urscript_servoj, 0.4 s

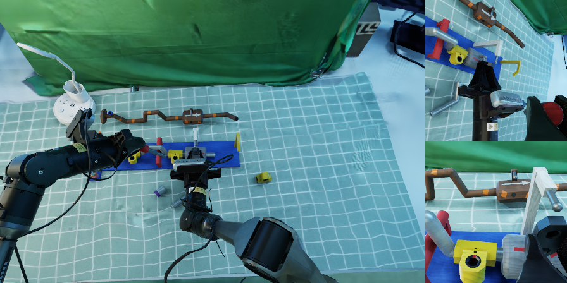R joints 60 123 -65 74 -58 -38, 399 -1 75, 95 0 -32, 1 -100 1, 24. L joints -14 75 -77 -35 54 -27, 334 126 296, 49 -59 -65, 20 -65 74, 18. Camera 48 -27 902, 43 -3 -90, -3 -100 2
servoj([1.0441, 2.1463, -1.1285, 1.2957, -1.0111, -0.6574]) # right
rq_move(195) # right
servoj([-0.2446, 1.3127, -1.3414, -0.6049, 0.9502, -0.4675]) # left
rq_move(210) # left

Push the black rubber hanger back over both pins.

servoj([1.0525, 2.1741, -1.1231, 1.2541, -1.0672, -0.6062]) # right
rq_move(228) # right
rq_move(249) # left
